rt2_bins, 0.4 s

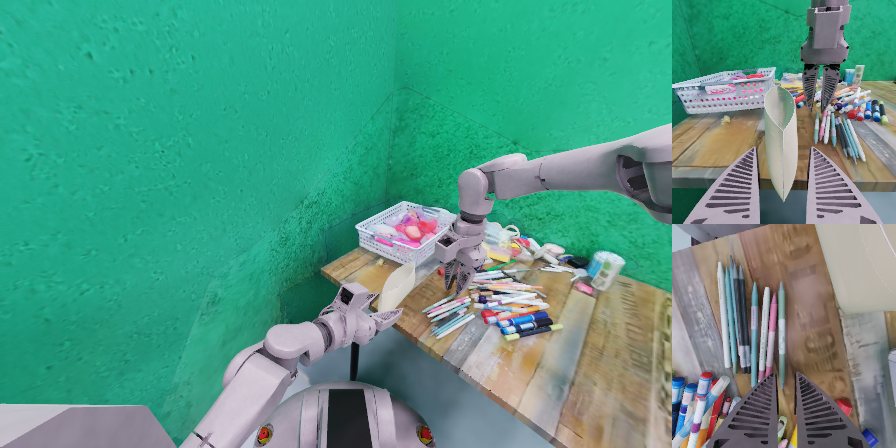R 350 -316 30, 3 -5 -100, 87 49 0, 23. L 272 -106 48, 66 -67 -35, -71 -70 0, 66. Base. Camera -238 26 589, 87 0 -50, 0 -100 0

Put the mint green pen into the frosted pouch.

0 128 128 128 128 127 128 207 129 128 130 128 128 129 137 128 128 128
